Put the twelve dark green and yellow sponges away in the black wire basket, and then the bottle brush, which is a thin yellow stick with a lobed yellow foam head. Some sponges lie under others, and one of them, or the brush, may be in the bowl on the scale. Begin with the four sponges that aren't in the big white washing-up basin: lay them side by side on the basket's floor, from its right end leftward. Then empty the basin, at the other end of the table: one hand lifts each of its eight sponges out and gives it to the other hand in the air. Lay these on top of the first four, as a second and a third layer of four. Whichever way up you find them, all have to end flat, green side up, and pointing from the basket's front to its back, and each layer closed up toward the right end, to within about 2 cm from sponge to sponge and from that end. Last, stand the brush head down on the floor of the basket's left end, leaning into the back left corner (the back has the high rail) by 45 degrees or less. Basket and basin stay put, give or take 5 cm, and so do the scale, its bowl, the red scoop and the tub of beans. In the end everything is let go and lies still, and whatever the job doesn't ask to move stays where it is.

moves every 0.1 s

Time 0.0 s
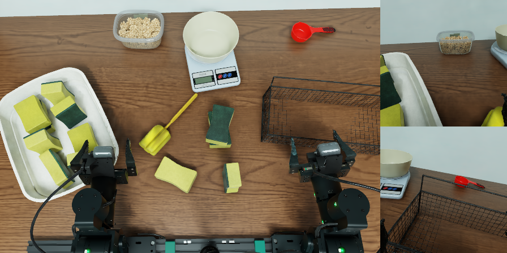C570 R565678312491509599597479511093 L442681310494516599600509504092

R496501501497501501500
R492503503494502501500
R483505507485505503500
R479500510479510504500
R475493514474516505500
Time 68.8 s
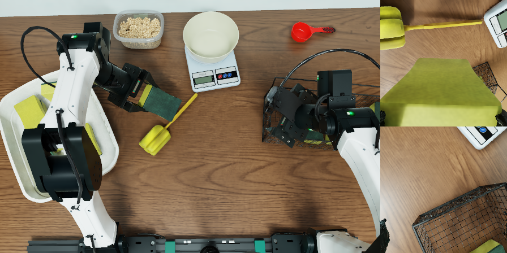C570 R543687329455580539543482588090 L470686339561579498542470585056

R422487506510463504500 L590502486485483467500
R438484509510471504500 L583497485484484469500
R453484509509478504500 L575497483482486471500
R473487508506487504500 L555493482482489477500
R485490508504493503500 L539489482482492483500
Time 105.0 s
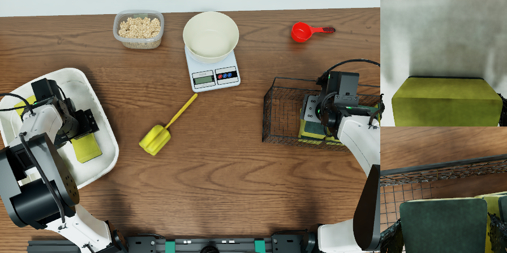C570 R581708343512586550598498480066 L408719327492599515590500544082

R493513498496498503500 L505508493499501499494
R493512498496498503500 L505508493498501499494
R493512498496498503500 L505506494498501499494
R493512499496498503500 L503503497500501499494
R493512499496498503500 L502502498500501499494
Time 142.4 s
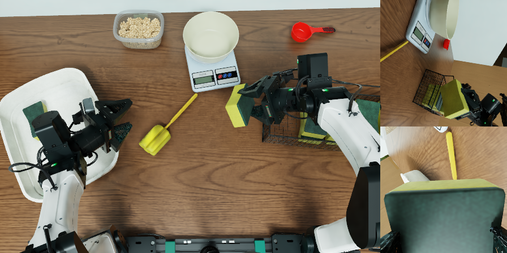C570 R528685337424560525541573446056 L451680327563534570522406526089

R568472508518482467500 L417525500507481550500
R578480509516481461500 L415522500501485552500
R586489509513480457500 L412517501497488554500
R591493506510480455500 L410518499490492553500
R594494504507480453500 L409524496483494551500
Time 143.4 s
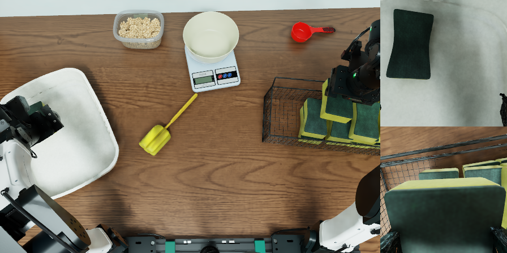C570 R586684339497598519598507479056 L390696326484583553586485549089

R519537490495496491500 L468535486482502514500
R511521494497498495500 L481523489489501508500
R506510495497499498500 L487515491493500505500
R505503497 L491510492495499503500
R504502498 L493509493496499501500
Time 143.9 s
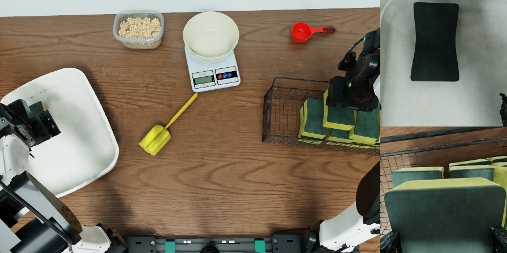C570 R589691338502599516598501482056 L385701324478586546588497547089

R504502498 L494509493496498500500
R504502498 L495509493497498500500
R504502498 L496508495497499500500
R503501499 L498505496
L499504498
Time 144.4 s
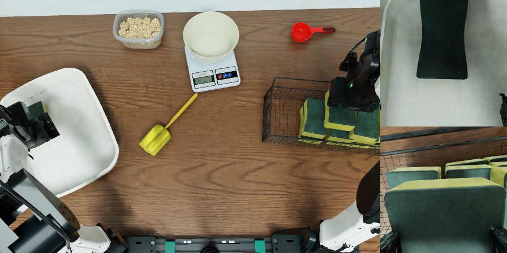C570 R590691337502599516598501482056 L384703323477587543588499548089

L500502499
hold
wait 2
R499509500 L499510504
R499519500 L497520508
R501527499 L495534513
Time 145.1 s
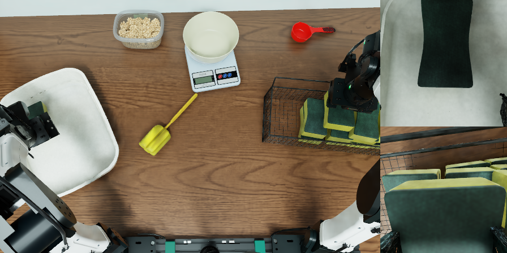C570 R590693338502599517598501482056 L382705324476587544588500548089

R502530497 L495544516
R508521497 L498543513
R513513496 L501536511
R511506498501500500517 L503519509500501499495
R506504499501499500517 L504509508500501499495
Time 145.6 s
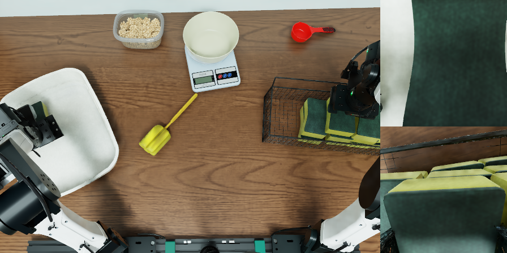C570 R594701337503599515598500481067 L378721329477588542588500548086

R499504500500499501509 L504501506501500500494
R496503500 L504499506501500500494
R496503500 L504499506501500500494
R496502501 L505499506501500499494
R496502500 L504499506501500499494
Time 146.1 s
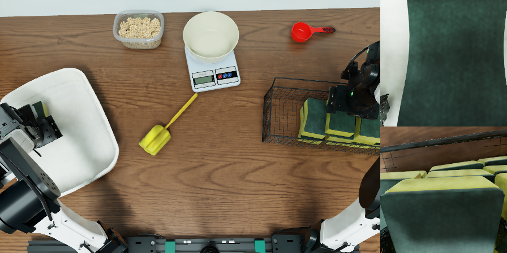C570 R594701337503599515598500481072 L379722329477588542588500548075

R496502501 L503499505501500500494
R496502501 L501499503501500500494
R496502501 L500499502501500500494
R496502500 L500499501500500500494
R497502500 L500499501500500500494
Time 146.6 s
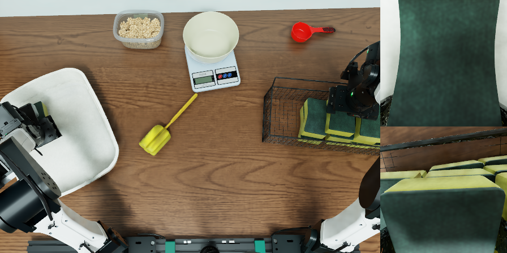C570 R594701336503599515598500481072 L379722330477588542588499548064

R498502500 L500499501500500500494
L500499501500500500494
L500499501500500500494
L500500500500500500494
L500500500500500500494
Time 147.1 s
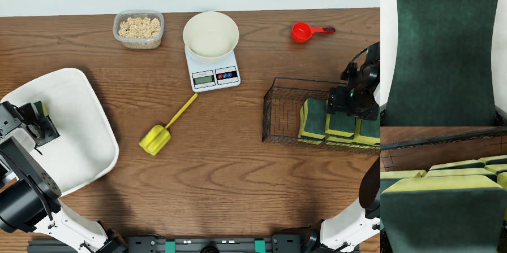C570 R594701336503599515598500481072 L379721330477588543588499548053

L500500499500500500494
L500500499500500500494
L500500499500500500494
L500500500500500500495
R500493501 L500495500500500500495
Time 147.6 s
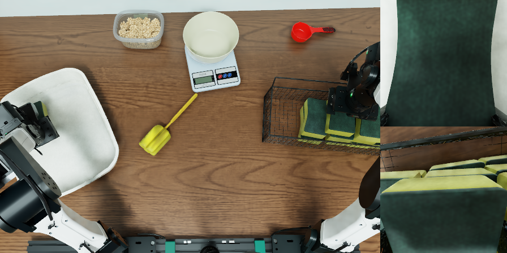C570 R594702336503599515598500481072 L379721330477588543588499548050

R500486500 L500489500500500500507
R500472501 L503474500500502500500
R501457505 L506460501501504500500
R495452510507495501500 L522447502503513500500
R487455510510491503500 L536439505505522500500
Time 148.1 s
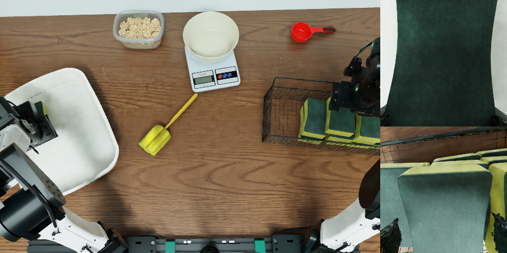C570 R593694335500599512598502482072 L384713328483591538590498544050

R466465505512480510500 L555439506506532498500
R450470505516470515500 L565441506507538496500
R437476503518463520500 L571443505507542494500
R431484498517459522500 L573444505508543494500
R428486498517458524519 L574444505509544494500
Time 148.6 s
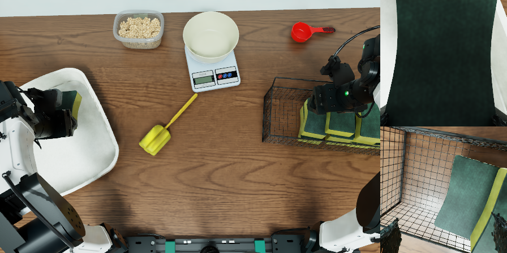C570 R574689335473594521595524518076 L410694327511592538599488501050

R427485498518457525519 L575445504509544493500
R427483498520457525509 L576456502509545492500
R427483497521457526500 L578468501510545492500
R427485496520457526500 L582486497509546490500
R428488496518457527500 L584498495507546489500
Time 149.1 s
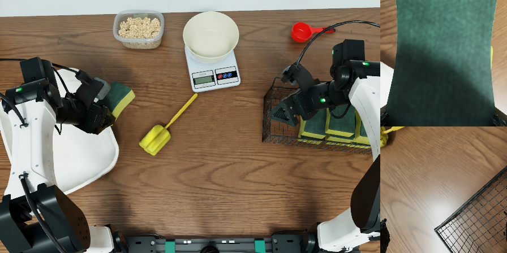C570 R546687333436576512562541567090 L442683327540588527582480446050

R429490496518458527500 L584507493505546488500
R431486498519459528500 L584514492503546487500
R433480500521460528500 L581514492502545487500
R436479502522462529500 L580512492502544487500
R449481503520470525500 L563507493503534488500
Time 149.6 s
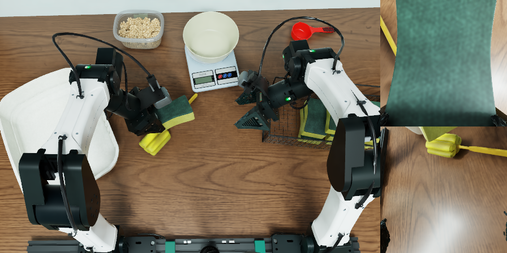C570 R520688330417553481506543590090 L475691325556582495534471410050

R462482504518477521500 L546503494503526489500
R479483506515487515500 L525497496502515492500
R489485507512493510500 L513495498502508493500
R495488506508497507500 L507495498501504494500
R496490505505498505500 L506495497500502495500
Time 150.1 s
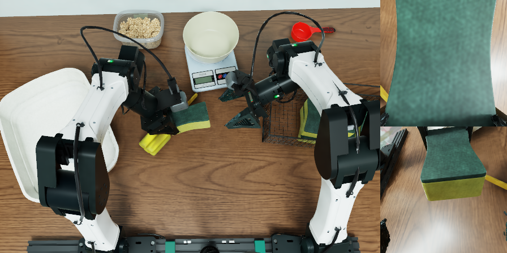C570 R513686330415545474488532594090 L482693325558580488518472406050

R497491504503499504500 L505495497500502495500
R497491504503499503500 L505495497500502495500
R497493503502500503500 L504496498500501496500
R498496502 L503497499
R499498500 L501499499
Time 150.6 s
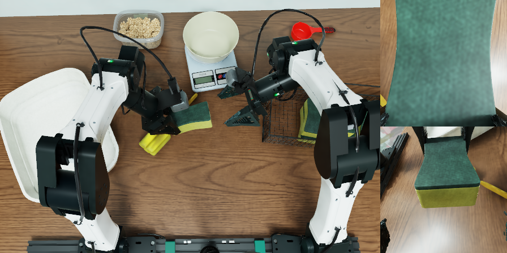C570 R513684331413543474486529595090 L484692325561578487516472405050

L500499499
hold
hold
hold
R488502499
R477504498
